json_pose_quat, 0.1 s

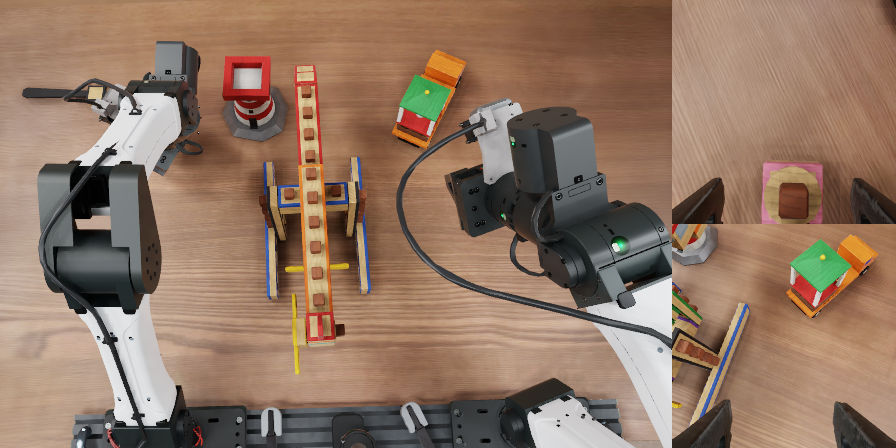R 288 -150 265, 60 21 -77, 32 -95 0, 49. L 458 308 32, 22 46 -86, 91 -42 1, 61. Camera 27 25 885, 31 -2 -95, -3 -100 1
{"right": {"position": [0.288, -0.150, 0.265], "rotation": [0.057, -0.928, -0.154, -0.334], "gripper": 0.049}, "left": {"position": [0.458, 0.308, 0.032], "rotation": [0.139, -0.813, -0.520, -0.223], "gripper": 0.061}}

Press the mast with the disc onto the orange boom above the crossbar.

{"left": {"position": [0.462, 0.311, 0.020], "rotation": [0.135, -0.821, -0.510, -0.219]}}
